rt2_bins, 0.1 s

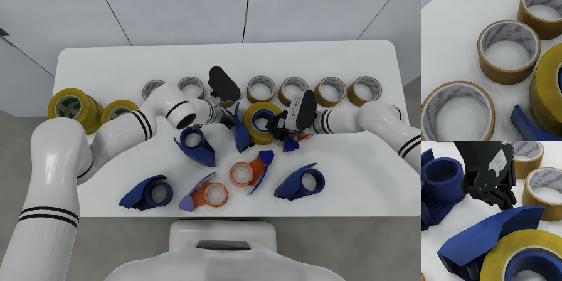R 403 -128 60, 21 54 -81, 93 -36 0, 0. L 436 -7 62, 27 -34 -90, -78 -62 0, 0. Camera 159 17 849, 24 4 -97, 1 -100 -4

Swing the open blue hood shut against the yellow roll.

0 128 128 128 128 128 128 255 131 121 128 128 128 128 255
